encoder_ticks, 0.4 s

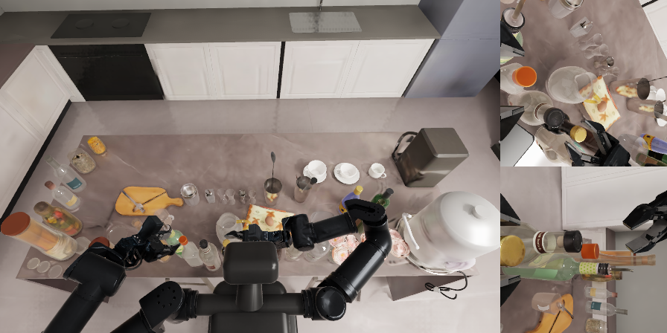R joints 83 -131 -60 -143 -73 -2 -8, 234 92 258, 2 96 -29, 100 -3 0, 52. L joints -85 128 -37 -151 109 64 -34, 210 282 368, 44 -47 -77, -72 -69 0, 51. Camera -100 -13 1297, 57 1 -82, 0 -100 -1
2988,558,1370,421,1216,2023,1960,52,1084,3508,1626,329,3286,2781,1665,51

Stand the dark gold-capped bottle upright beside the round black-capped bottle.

2873,724,1364,339,1146,2079,2069,52,1084,3508,1626,329,3286,2781,1665,52
